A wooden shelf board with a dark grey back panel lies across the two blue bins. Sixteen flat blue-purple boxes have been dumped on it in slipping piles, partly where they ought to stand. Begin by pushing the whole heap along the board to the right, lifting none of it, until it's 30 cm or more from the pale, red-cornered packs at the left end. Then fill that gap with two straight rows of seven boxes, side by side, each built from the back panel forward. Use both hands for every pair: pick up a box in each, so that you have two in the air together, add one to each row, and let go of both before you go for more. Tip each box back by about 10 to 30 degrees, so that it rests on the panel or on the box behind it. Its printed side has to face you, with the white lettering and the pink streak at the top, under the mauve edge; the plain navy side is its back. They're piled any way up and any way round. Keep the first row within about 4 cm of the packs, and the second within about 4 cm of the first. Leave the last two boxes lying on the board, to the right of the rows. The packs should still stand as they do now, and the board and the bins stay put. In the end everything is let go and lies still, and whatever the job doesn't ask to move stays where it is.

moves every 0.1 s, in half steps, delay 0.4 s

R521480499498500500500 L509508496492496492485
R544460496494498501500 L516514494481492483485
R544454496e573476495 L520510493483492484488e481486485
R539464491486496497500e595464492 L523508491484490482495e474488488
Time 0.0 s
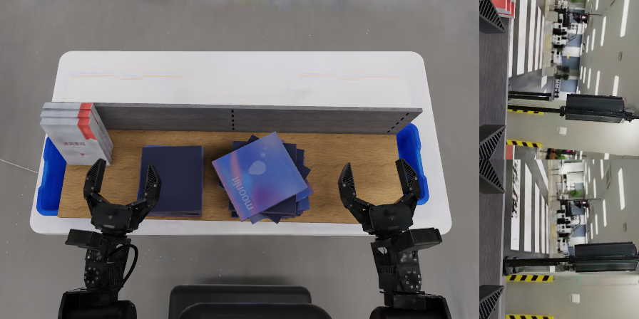C573 R566672311491499600600504509104e566669162 L441676314513492599599492486104e437672165

R532476485474490498500 L529518489476490478500
R535470482472490497500 L534518488475490474500
R535474482469490499500e588466519 L529514489475488474500e500498498
R535474484467490498500e599464534 L529516489475488476500e488504505
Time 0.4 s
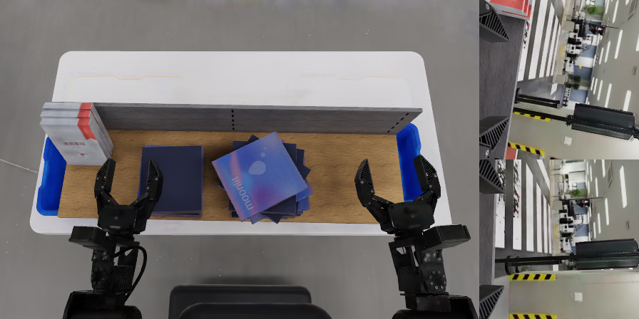C573 R573666310489506599599507511104e575666162 L443679313505504600598479496089e437670163

R537474484468490496500 L533512489477490476500
R541470485470490497500 L531512491477488474500
R544472488470490497500 L529512490477488474500e505518522
R542474487468492496500 L531512491475488476500e493522529
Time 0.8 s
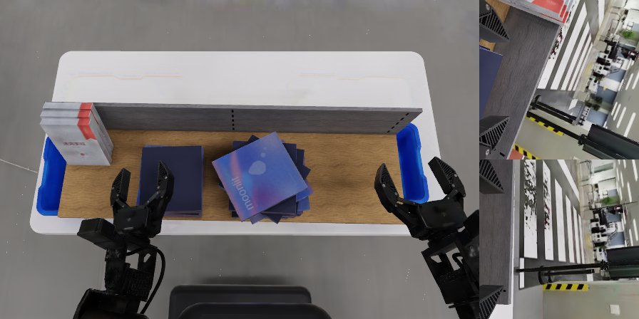C573 R579663305479533592597514518104e595658167 L450685310498526597591460512089e439670163

R540476487467492498500 L530514493475488477500
R538478487467490500500 L530512495477488476500
R539482485467490500500 L529512492479488475500e495524538
R524490493482494500500 L517506496489494487500e475516527
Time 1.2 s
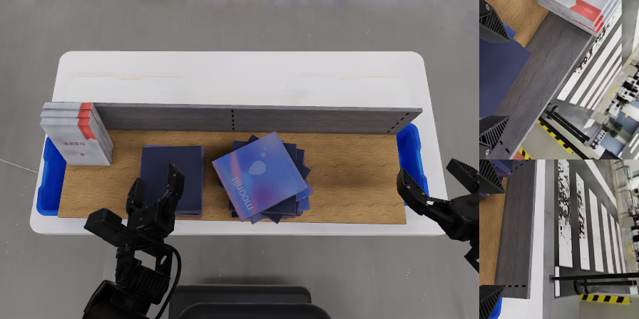C573 R585659301472554579596519521104e613646178 L455690307495545589580448530089e441673167

R512496501 L515508497488496489500
Re504482493 L518514494483492484500
Re504480491 L518514494485492484500e499516529
L513512497490496491500e472510522
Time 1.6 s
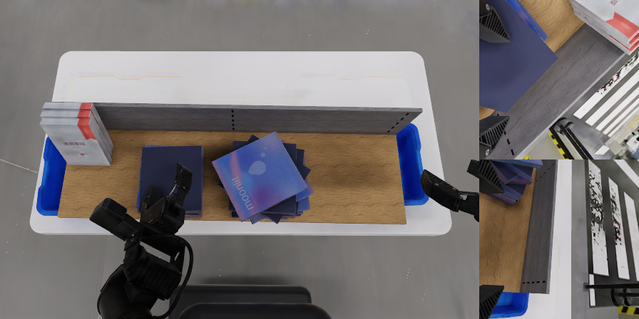C573 R590656299467566567594524523104e623634185 L460692306496555583571442541089e441677173

L514516495491500496500
L516518492488498491500
L519522490486496489500e487510521
L519524490486496490500e473510526
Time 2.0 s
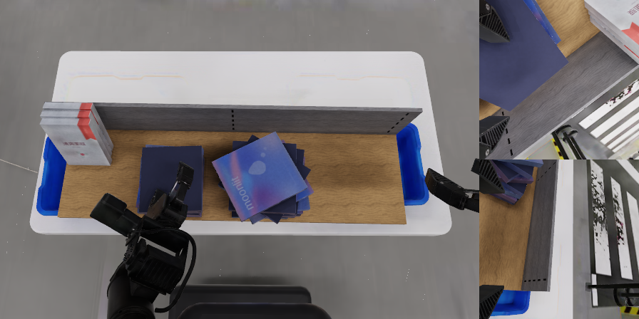C573 R591657299467566567594524523104e624631185 L462692305497562578562440550090e440679177

L521526491485500492500
Re503486497 L519526490487502495500
L500500500500500500500
R500500500
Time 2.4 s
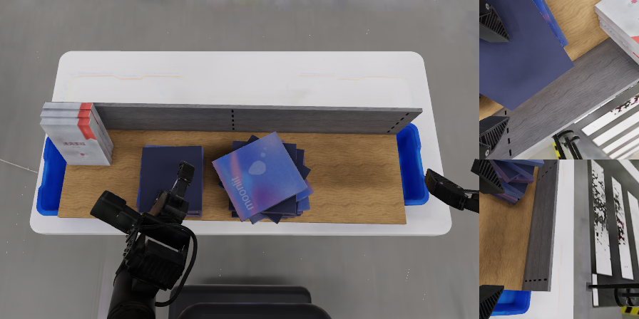C573 R590657299467566567594524523104e624631185 L463693305499567575556439556090e438681181

hold
hold
hold
hold
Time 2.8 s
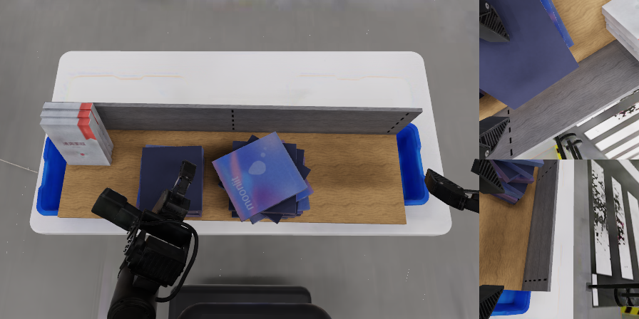C573 R590657299467567567594524523104e624630184 L464693305500568573555438557090e437682183

hold
hold
hold
L466480498494498499500
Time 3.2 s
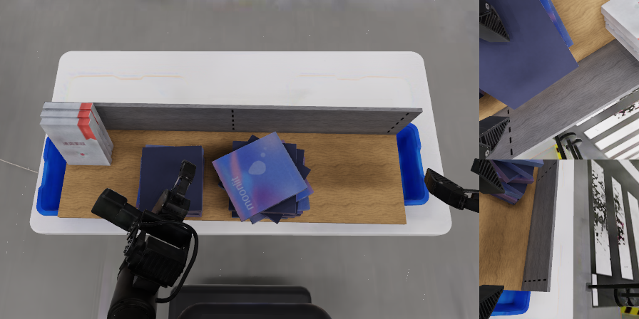C573 R590656299467566567594524523104e624629184 L464693305500568574555438557090e437682183

L433458498491496496500
L412460508491490496500e425508554
L418480509487488495500e416500552
L422494508485488494500
L422498508485486494500
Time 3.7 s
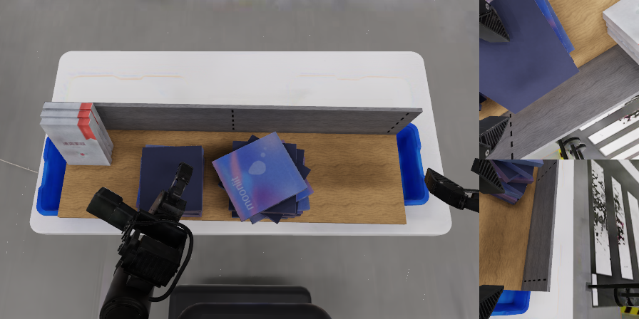C573 R590656299467566567594524523104e624629184 L459691303501572569553441561090e432682186

L423502504482486496500e291394567
L428506499481490495500e355402550
L429514504479488493500
L431524504476484490500
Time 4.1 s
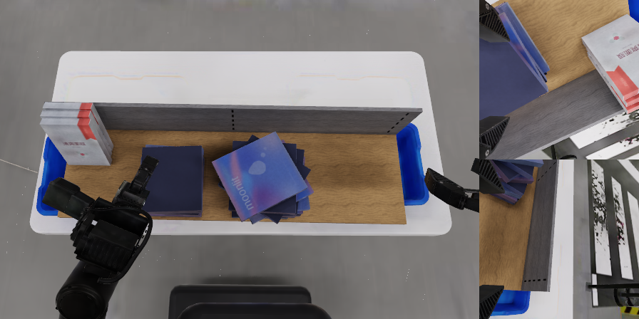C573 R590656299467566567594524523104e624629184 L443689304500579561544446571090e411677196

L455512508485488494500e450444529
L475520510485488494500e464460539
L486542507476486490500
L491558510472482489500
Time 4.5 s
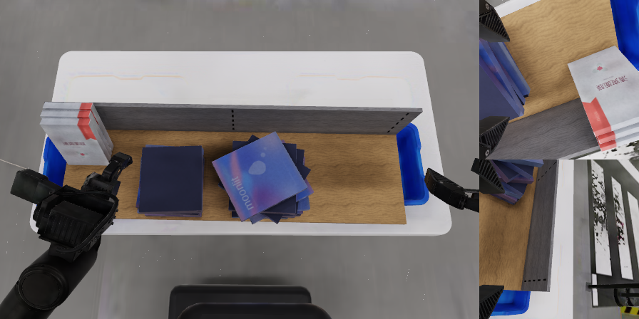C573 R590656299467566567594524523104e624629184 L428694303500590544534458585090e386661206

L503562513472482489500e490482568
L510564511472484487500e499488566
L507564514472484487500
L509562514474484490500
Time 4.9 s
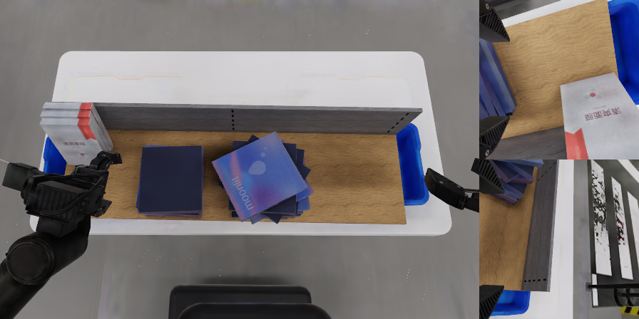C573 R590656299467566567594524523104e624629184 L425702303502595530523471593090e381656213

L513556513478486491500e517508549
L510532511489492495500
L510526509493494496500
L515526506493494496500
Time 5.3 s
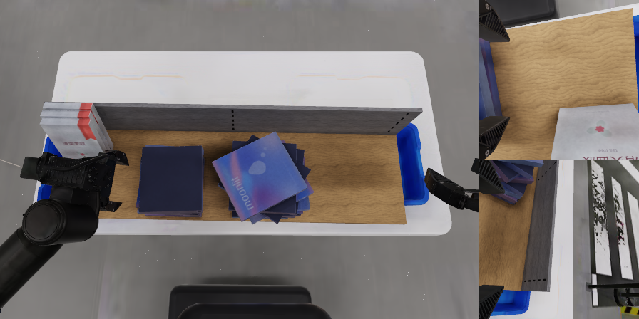C573 R590656299467566567594524523104e624629184 L427718304509599507509492599090e382656225

L516526504493496496500e502490525
L513516507e492478525
L504508509
L511508505500498498500
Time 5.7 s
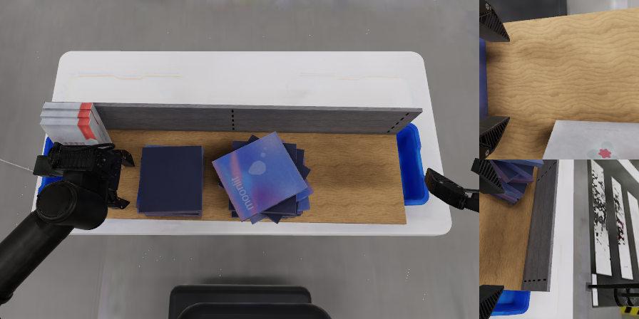C573 R590656299467566567594524523104e624629184 L429724305510599501505499600090e384657230

L514510503
L514510503e495482519
L512510503e492476523
L506506508
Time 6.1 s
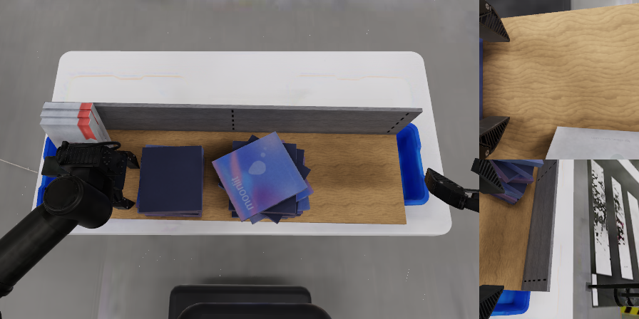C573 R590656299467566567594524523104e624629184 L430728305512599499503501600090e384655233

L509504504
L507500504
L505496505e497490512
L505496505e497490512
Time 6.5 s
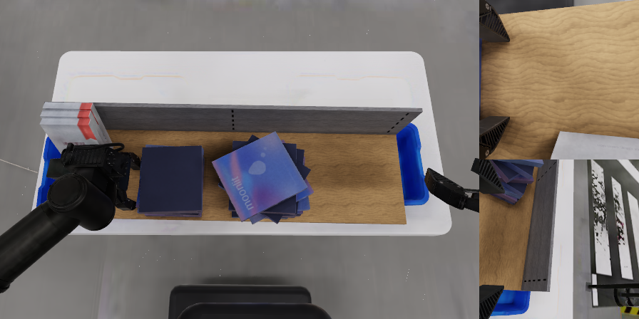C573 R590656299467566567594524523104e624629184 L432730305512599499503501600090e384653235

L503496505
L505498503
L506498501
L504498501
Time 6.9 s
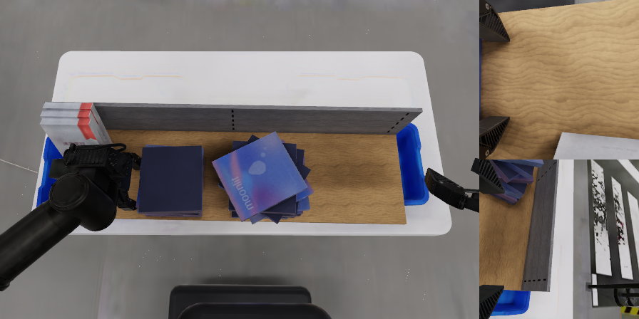C573 R590656299467566567594524523104e624629184 L432730305512599499503501600090e384653236

hold
hold
hold
hold
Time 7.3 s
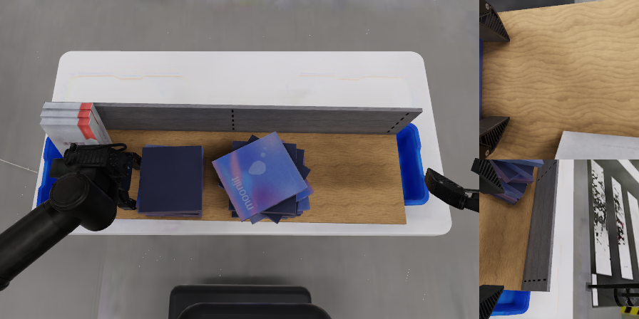C573 R590656299467566567594524523104e624629184 L433730305512599499503500600090e384652236

L508500500
L518500500
L529500499
L529500499e507494522
L533500498e507492524
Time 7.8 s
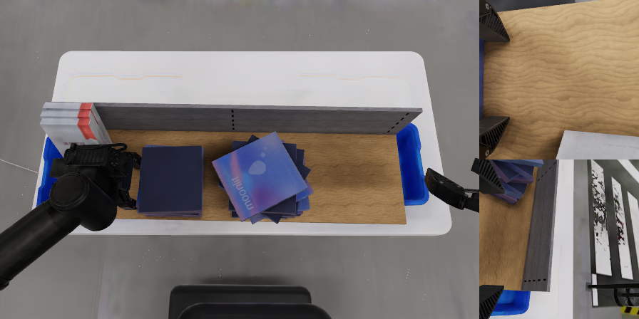C573 R590656299467566567594524523104e624629184 L433730306512599500503500600090e384652237

L531498499498502500500
L535498500
L535500498
L532500497
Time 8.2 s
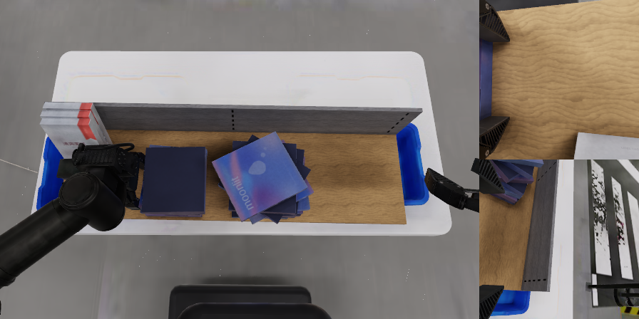C573 R590656299467566567594524523104e624629184 L438730306512599499502500600090e386653240

L534500496e506494518
L536500496499502496500e506492520
L533498498
L531500499
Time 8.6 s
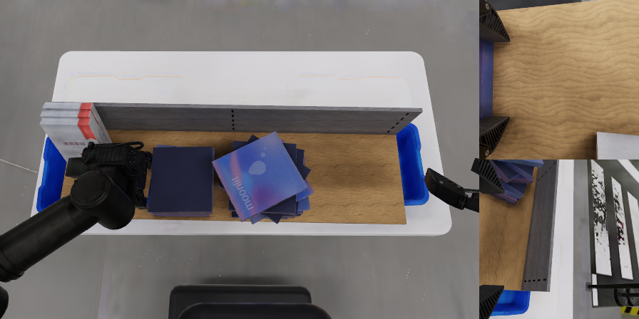C573 R590656299467566567594524523104e624629184 L442730306512599499502501600090e388653243

L535500498
L534500496
L536500496e512498519
L536500496e511496521
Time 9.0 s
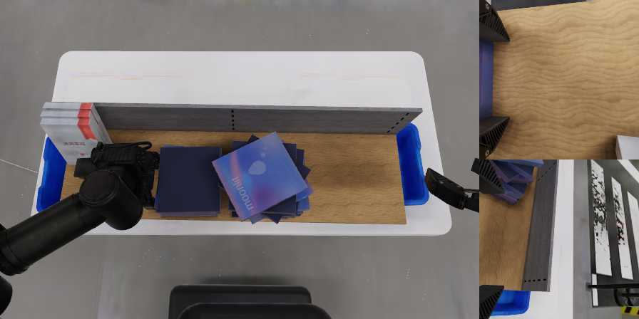C573 R590656299467566567594524523104e624629184 L448730306513599499502501600090e389653246

L536498496
L538498497
L540498495
L538498495499504496500
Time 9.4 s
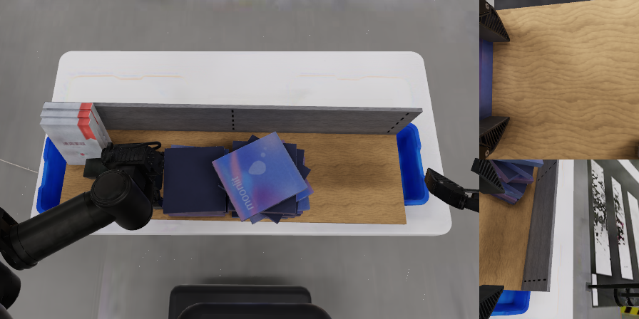C573 R590656299467566567594524523104e624629184 L452730306512599499501501600090e392654249

L538500495
L542500496
L545500494e520500521
L545498494e518498521
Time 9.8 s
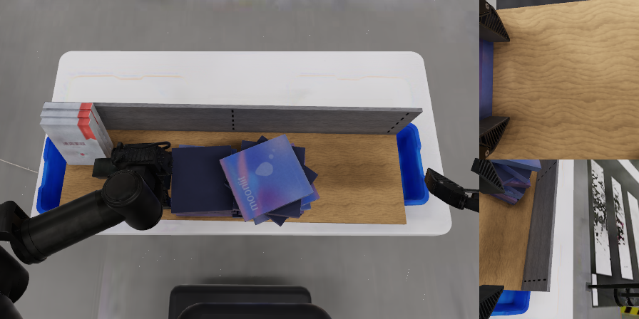C573 R590656299467566567594524523104e624629184 L457730306513599499501501600090e395655252

L542496496
L545498494
L541498493
L541498493
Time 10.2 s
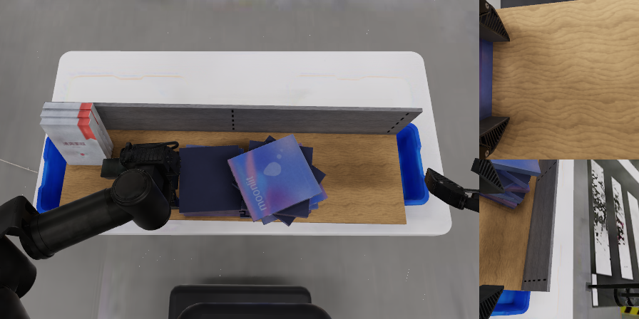C573 R590656299467566567594524523104e624629184 L462730306513599499501501600090e398656254

L543498494499504496500
L543498494499504496500
L542498496
L542498496
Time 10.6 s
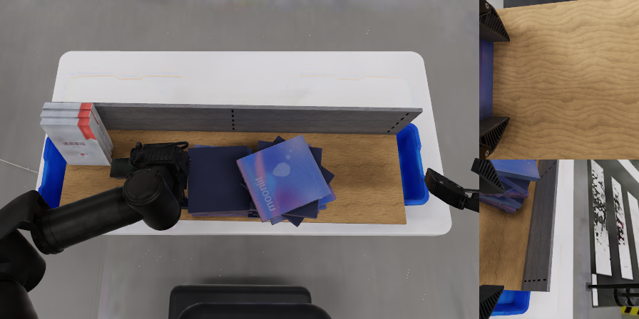C573 R590656299467566567594524523104e624629184 L467730305513599499501501600090e402656257

L543498494
L541498493
L543498494501504496500
L543498494
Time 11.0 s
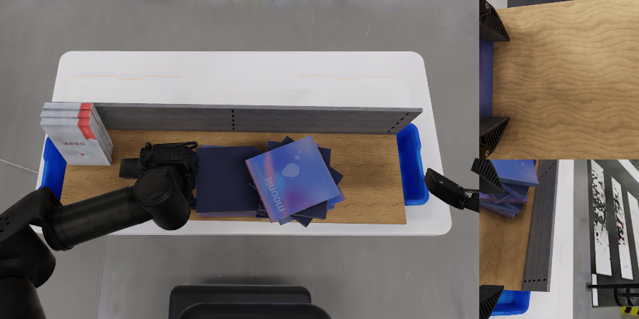C573 R590656299467566567594524523104e624629184 L473730305514599499501501600090e405657259

L541498493
L541498493
L542498496
L542498496
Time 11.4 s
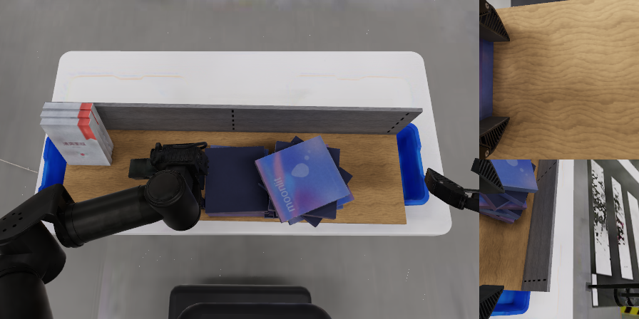C573 R590656299467566567594524523104e624629184 L478730305515599500501500600091e409658261

L541498493499504496500
L541496493
L541496493e525498514
L542496496
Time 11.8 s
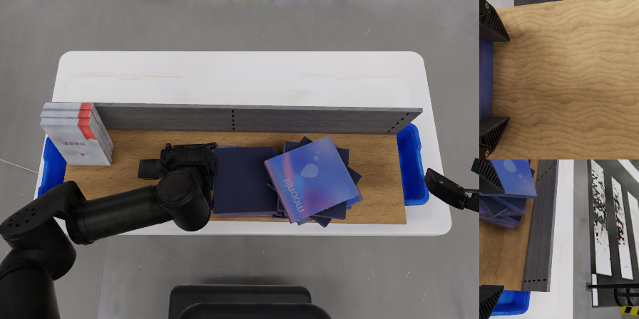C573 R590656299467566567594524523104e624629184 L484730305515599499502500600091e414659263

L540496497
L538496495
L536496494
L532496495
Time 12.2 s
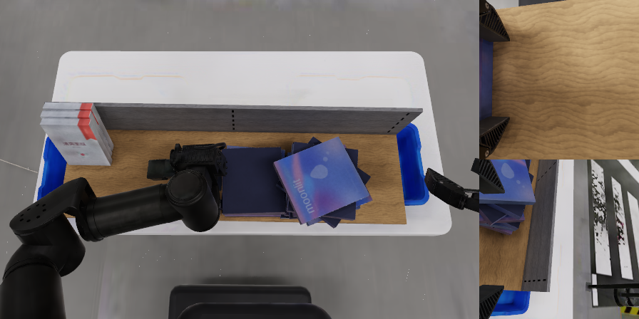C573 R590656299467566567594524523104e624629184 L489730305515599499502501600091e418660265

L530496497
L530496497
L530496495499502496500
L528496496
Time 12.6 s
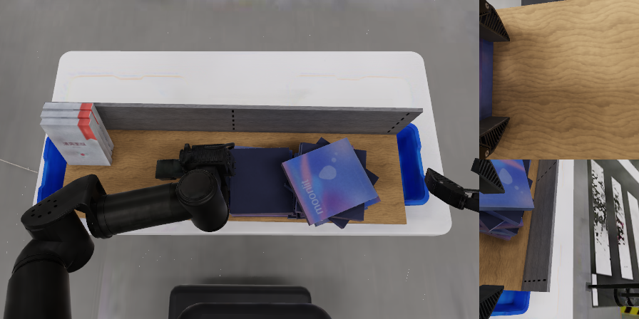C573 R590656299467566567594524523104e624629184 L493730305515599499502501600090e421660266

L521496497
L517496496
L515496495
L515496495
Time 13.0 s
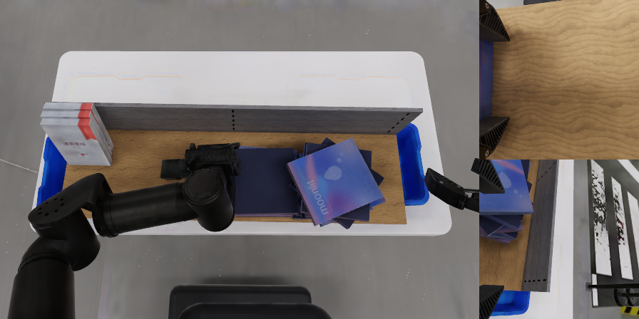C573 R590656299467566567594524523104e624629184 L495730305516599499501501600091e423660267

L515496495
L515496495
L515496495
L515496495
L515496495
L515496495
L515496495
L515496495
L515496495
L489484495503504497500
L462472495505506497500
L447470498505504497500
L457466498512508495500
L463462493518514494500
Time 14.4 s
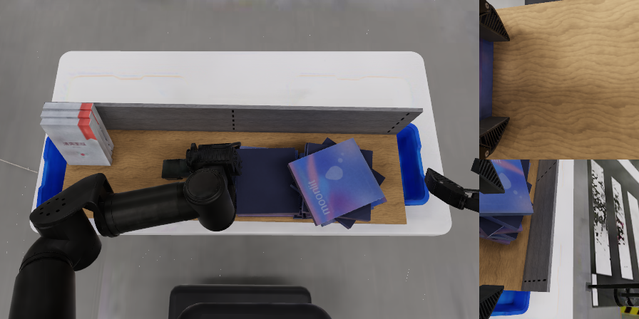C573 R590656299467566567594524523104e624629184 L493728304517599499503500600090e419659265

L477462484525520491500
L492462484529522490500
L497462479529522489500
L496462481529522489500
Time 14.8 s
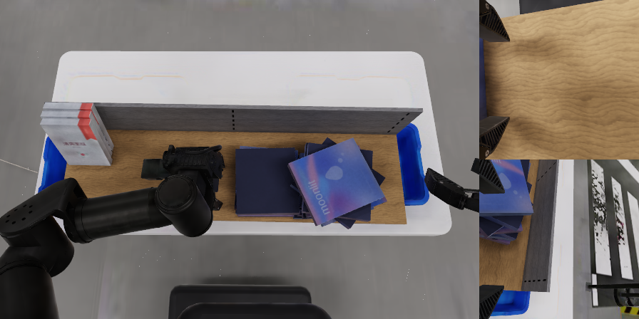C573 R590656299467566567594524523104e624629184 L484721304520598509510489599090e407657260

L494464480529522490500
L494464480529522490500
L494464480529522490500
L494462480531522491500
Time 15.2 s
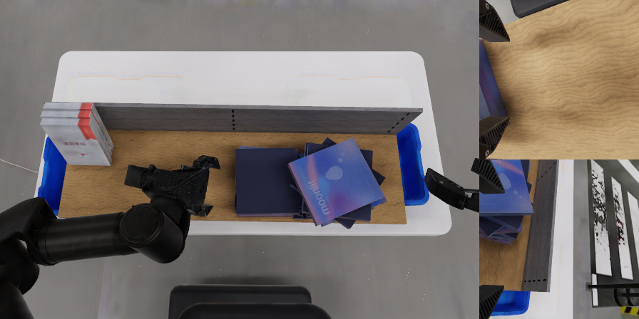C573 R590656299467566567594524523104e624629184 L482714302529593524522469593090e396654252

L494462480531522491500
L493464480529522490500
L490464481529522490500
L490466481529522492500
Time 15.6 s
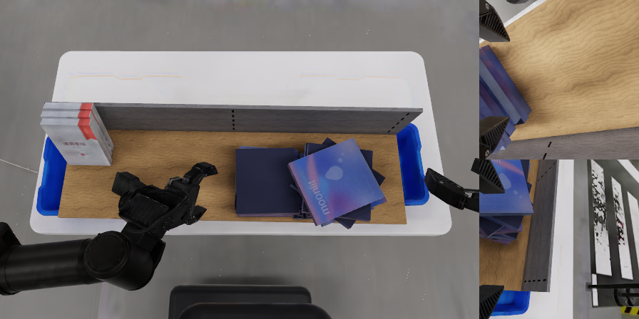C573 R590656299467566567594524523104e624629184 L481706299540583539532447578090e383648241

L492466482529522492500
L493468480529522492500
L488470481529520492500
L489470479529520492500
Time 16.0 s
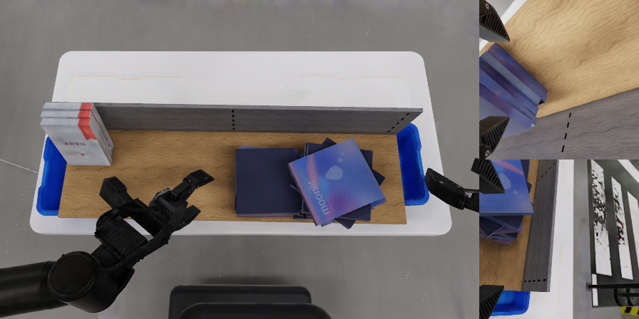C573 R590656299467566567594524523104e624629184 L480697296554567550540427555090e373633229

L488472481529522492500
L488472483529522492500
L485472484529520492500
L488472483529520492500
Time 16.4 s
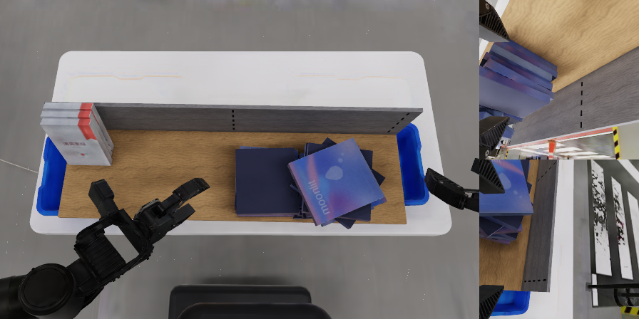C573 R590656299467566567594524523104e624629184 L479689293565553555541415533090e369622222

L487474485528520494500
L487474485528520494500
L490488491515512495500
L493504496
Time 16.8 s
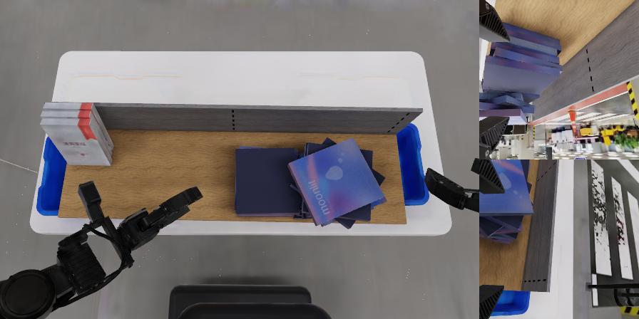C573 R590656299467566567594524523104e624629184 L477681289577535553538408506090e367613217

L499504498
L500504498
hold
hold
